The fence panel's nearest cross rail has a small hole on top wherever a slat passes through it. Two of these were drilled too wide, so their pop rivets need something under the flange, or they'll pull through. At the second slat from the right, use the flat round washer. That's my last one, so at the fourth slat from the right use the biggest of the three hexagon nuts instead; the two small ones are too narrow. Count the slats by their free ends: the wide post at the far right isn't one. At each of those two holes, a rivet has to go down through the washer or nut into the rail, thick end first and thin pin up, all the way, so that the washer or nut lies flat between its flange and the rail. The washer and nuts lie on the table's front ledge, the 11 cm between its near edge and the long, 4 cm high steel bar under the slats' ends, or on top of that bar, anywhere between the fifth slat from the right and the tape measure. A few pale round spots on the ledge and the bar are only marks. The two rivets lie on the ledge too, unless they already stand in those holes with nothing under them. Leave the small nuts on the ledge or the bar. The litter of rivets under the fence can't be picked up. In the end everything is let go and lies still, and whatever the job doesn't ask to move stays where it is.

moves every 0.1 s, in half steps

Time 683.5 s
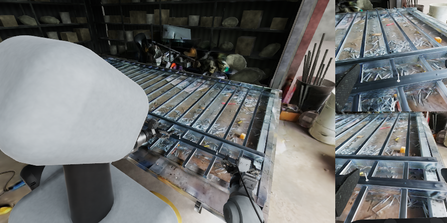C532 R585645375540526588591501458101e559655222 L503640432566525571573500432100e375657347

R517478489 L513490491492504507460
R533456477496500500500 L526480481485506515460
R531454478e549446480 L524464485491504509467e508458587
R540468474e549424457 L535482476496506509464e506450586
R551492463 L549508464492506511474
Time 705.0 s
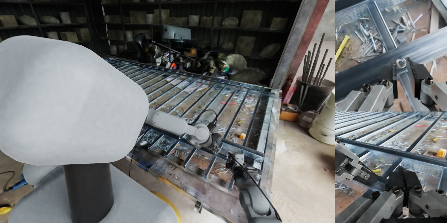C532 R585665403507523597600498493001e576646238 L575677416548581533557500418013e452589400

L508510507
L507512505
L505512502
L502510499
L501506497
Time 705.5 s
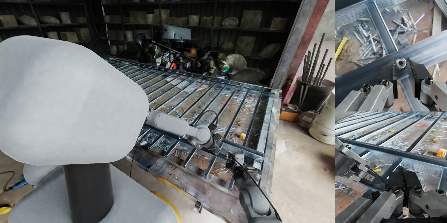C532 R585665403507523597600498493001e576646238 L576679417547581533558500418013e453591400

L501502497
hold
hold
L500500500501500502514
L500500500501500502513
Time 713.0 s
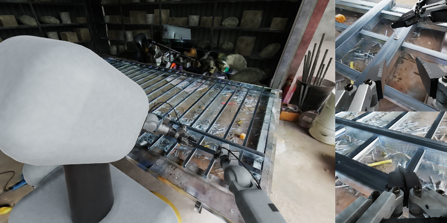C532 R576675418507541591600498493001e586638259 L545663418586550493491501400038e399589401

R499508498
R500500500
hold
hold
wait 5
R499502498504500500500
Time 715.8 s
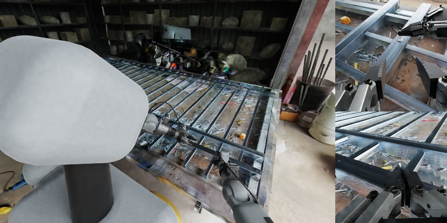C532 R576678417508523597600499493010e583642254 L544661421588548498497502400037e397589400

R500500500500500500515 L468476529498476488495
R499492503 L460494540500476487494
R499492503 L463510536500482491494
R499484482496504500500 L463524529499486494494
R500474463491510500500 L458528541500484491494
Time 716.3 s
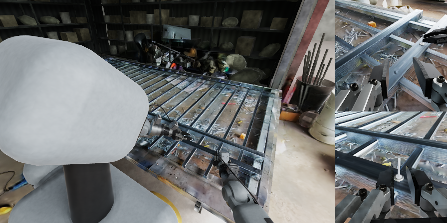C532 R576678414510527596599498490019e583641252 L536659431592538514514502401030e388592397

R499468457491510500500 L454536545499482494494e472532486
R493476445490510503506 L453542548499482494494e476532486
R498480433490512503506 L456536549501482490494
R495484432489510501500 L453540548501482493494
R495488432490508503500 L458540541502484495500
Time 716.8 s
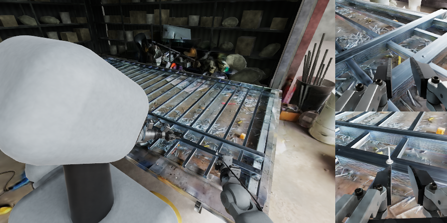C532 R576674401519535592598498480024e585636242 L526665442591531527528502404023e383598394

R497490428490510503500 L464538538502484495500
R499494428490510503500 L465538535502484495500
R496494429492508502500 L474532523502486495500
R501498427492508502500 L485526510500488496500
R500500429492508502500 L491522505500490496500
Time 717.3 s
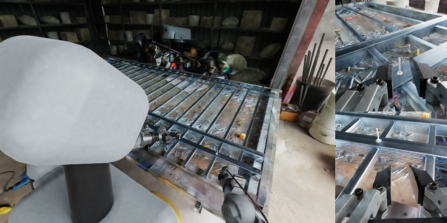C532 R577673380526544586596498471024e586625229 L519672450588524540541502409022e383602394

R500502429492508502500e497462452 L494516501499494498500
R499504428491508505500 L496512497
R500506429491510505500 L497506499e493510495
R502512433492510502500 L499504498e493510495
R499520432490510503500 L497504499
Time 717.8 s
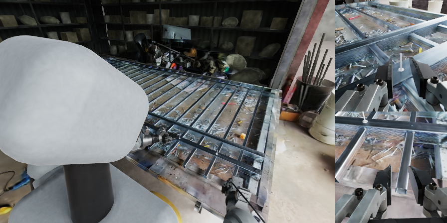C532 R578675363533551580593498463024e585614219 L519673450588524542543501410022e383604393

R501526431489510504500
R498536437491508505500
R498550442491510505500
R500554445489510506500
R498548462491506505500
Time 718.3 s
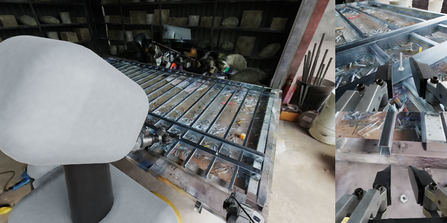C532 R578685349536558573590499456024e585607214 L518673450588524542543501410022e383604393

R501542477493506504500
R501540486495506503500
R501532490
R501526490498502501500
R502522492498502501500
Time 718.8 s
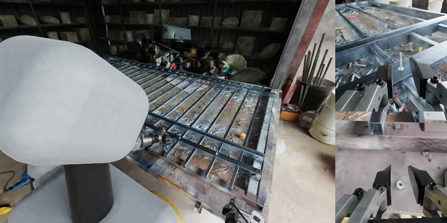C532 R579692346538561570588499453025e584610215 L518673450588524542543501410022e383604393

R500520496
R501518497498502501500
R501518497
R501518497498502501500
R502514495
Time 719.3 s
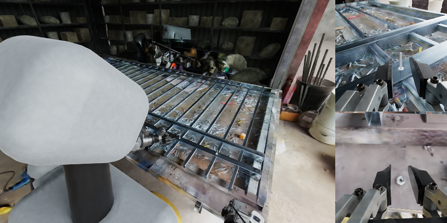C532 R578696345538562569588499452025e584613215 L518673450588524542543501410022e383604393

R503508496
R501504497
hold
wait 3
R501508497
R500516496
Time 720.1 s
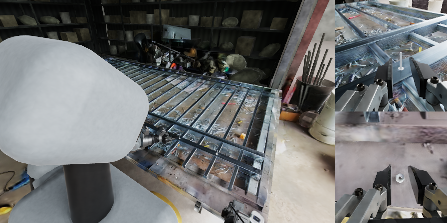C532 R579697345538562568588499452025e584613215 L518673450588524542543501410022e383604393

R499522494
R499522494
R500520496
R501518497
R501516497
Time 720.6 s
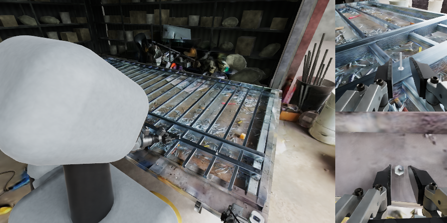C532 R579702344538562568588499452025e583615215 L518673450588524542543501410022e383604393

R500512500
R500510500
R499512498
R500510496
R499510494
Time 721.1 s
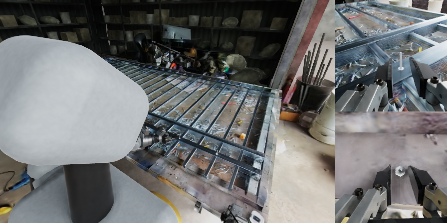C532 R579702345539561569588499452025e583616216 L518673450588524542543501410022e383604393

R499508494
R499508494
R499506494
R499506494496502502494
R499504494496502502494
R497504495498500501489
R496504497498498501489
R498504496498498501491
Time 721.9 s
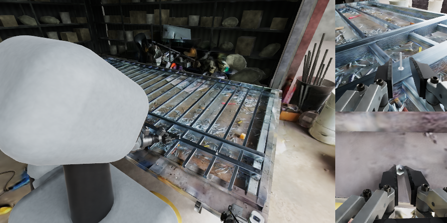C532 R579702344539562568587499451012e583616216 L518673450588524542543501410022e383604393

R498504496498500501493
R499504498498500501494
R499504498498500501495
R499504498500500500495
R499504498500500500504
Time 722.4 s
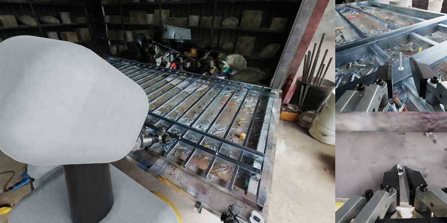C532 R579702344539562568587499451011e583616216 L518673450588524542543501410022e383604393

hold
R499502498
hold
R500500500
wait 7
L508502502
L514504504
L512504505
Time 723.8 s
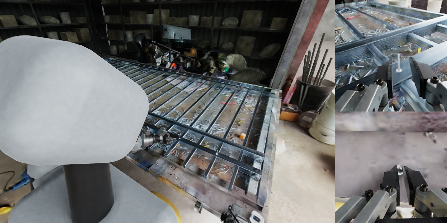C532 R579702344539562568587499451011e583616216 L520674450588524541542501409022e384604394

L508504507
L509506509
L512506509
L507504508
L507502508
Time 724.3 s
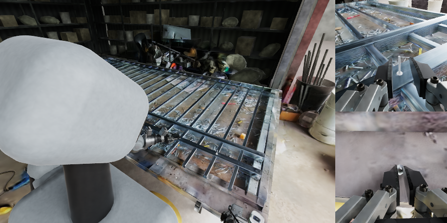C532 R579702344539562568587499451011e583616216 L522675451588524542543501410022e386605395

L508504507
L507504505
L505504504
L500502504500500500479
L499500503500500500479
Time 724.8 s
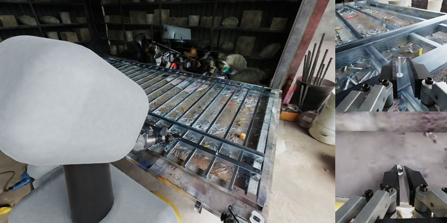C532 R579702344539562568587499451011e583616216 L524675451588524541542501409008e388606395

L499500503500498500487
hold
hold
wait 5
L500490500
L500482500
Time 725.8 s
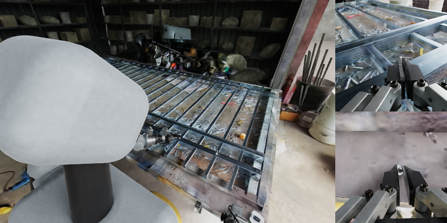C532 R579702344539562568587499451011e583616216 L523675452587525542543501410002e387605395

L501470502
L501466502
L501462502
L501464502
L493466504
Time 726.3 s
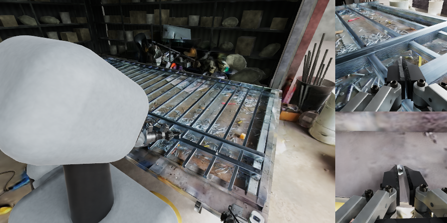C532 R579702344539562568587499451011e583616216 L523668451587525542543501410002e384603394

L485468506
L466472512
L455478513
L461486512
L470492507
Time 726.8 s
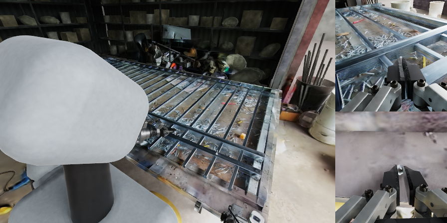C532 R579702344539562568587499451011e583616216 L515663453587524542543501410002e378600391

L473494505
L471496509
L477494508
L483494507
L485494506e488506491
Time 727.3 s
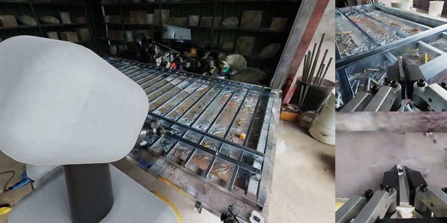C532 R579702344539562568587499451011e583616216 L510663455587524542543501410002e374599388

L485496506e488506491
L483498507
L485500506
L488498507
L493500504
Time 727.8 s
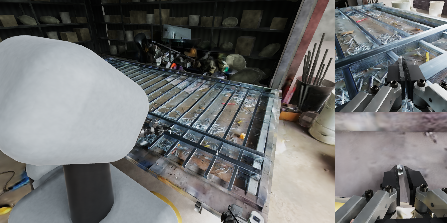C532 R579702344539562568587499451011e583616216 L507663455587524542543501410002e372599387

L496498502
L496498502
L497498504
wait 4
R492468511500492500500
R486436524500486500500
R476412556504482498500
